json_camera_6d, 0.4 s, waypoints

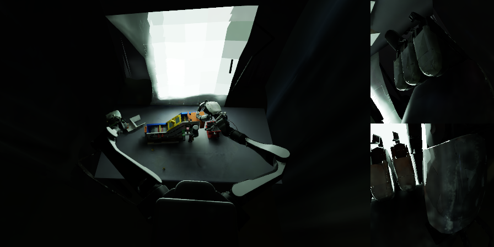R 83 -62 1203, -89 8 45, -7 95 -30, 18, tips 30 93 72, 33 49 76, 27 73 8, 43 70 -3, 56 69 -17. L -424 1 1326, 43 16 89, -61 -67 42, 35, tips 26 -100 81, 27 -38 83, 22 -72 16, 38 -71 6, 54 -70 -5. Camera 1221, 2 -54 -84
{"right": {"position": [0.083, -0.062, 1.203], "rotation": [0.453, 0.298, 0.840, -0.071, 0.952, -0.299], "gripper": 0.018, "thumb": [0.030, 0.093, 0.072], "index": [0.033, 0.049, 0.076], "middle": [0.027, 0.073, 0.008], "ring": [0.043, 0.070, -0.003], "little": [0.056, 0.069, -0.017]}, "left": {"position": [-0.424, 0.001, 1.326], "rotation": [-0.664, 0.724, 0.188, -0.614, -0.671, 0.416], "gripper": 0.035, "thumb": [0.026, -0.100, 0.081], "index": [0.027, -0.038, 0.083], "middle": [0.022, -0.072, 0.016], "ring": [0.038, -0.071, 0.006], "little": [0.054, -0.070, -0.005]}}

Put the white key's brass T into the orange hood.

{"right": {"position": [0.081, -0.061, 1.205], "rotation": [0.453, 0.297, 0.841, -0.064, 0.951, -0.301], "gripper": 0.000, "thumb": [0.030, 0.094, 0.073], "index": [0.033, 0.048, 0.077], "middle": [0.027, 0.073, 0.008], "ring": [0.043, 0.070, -0.003], "little": [0.056, 0.069, -0.017]}, "left": {"position": [-0.424, 0.002, 1.326], "rotation": [-0.665, 0.722, 0.189, -0.612, -0.672, 0.417], "gripper": 0.040, "thumb": [0.026, -0.099, 0.081], "index": [0.027, -0.039, 0.082], "middle": [0.022, -0.072, 0.016], "ring": [0.037, -0.071, 0.006], "little": [0.054, -0.070, -0.005]}}
